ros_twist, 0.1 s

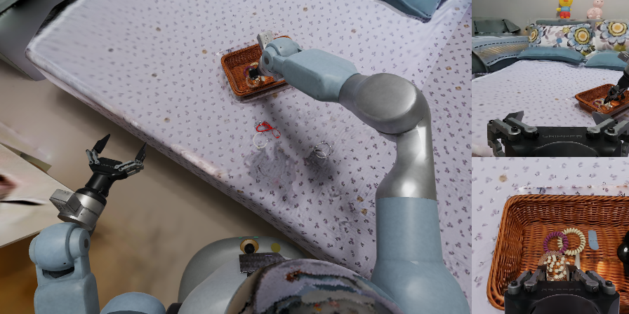R 747 -56 54, 42 16 -89, 35 -94 0, 29. L 419 318 264, 92 -29 -26, -29 -96 3, 104. Camera 123 46 926, 33 -2 -94, -5 -100 0

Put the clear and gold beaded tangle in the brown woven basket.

right_twist: {linear: {x: 0.007, y: 0.011, z: -0.025}, angular: {x: 0.00, y: 0.00, z: 0.00}}
right_gripper: {position: 0.000}
left_twist: {linear: {x: 0.000, y: 0.000, z: 0.000}, angular: {x: 0.00, y: 0.00, z: 0.00}}
left_gripper: {position: 0.104}
